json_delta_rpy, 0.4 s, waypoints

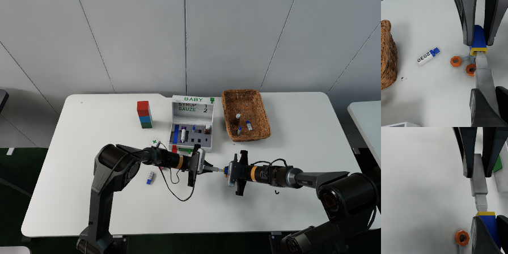R 269 -122 97, 39 56 -73, 92 -19 34, 16. L 288 -49 83, 1 -85 -52, -92 20 -34, 16. Camera -89 43 963, 55 -2 -84, -2 -100 1

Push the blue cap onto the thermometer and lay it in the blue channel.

{"right": {"position": {"x": -0.5, "y": 4.9, "z": 2.8}, "rotation": {"roll": 0.6, "pitch": -0.1, "yaw": 0.6}, "grip": 0.00}, "left": {"position": {"x": -2.8, "y": -4.4, "z": 4.7}, "rotation": {"roll": -0.6, "pitch": -0.4, "yaw": 0.0}, "grip": 0.01}}
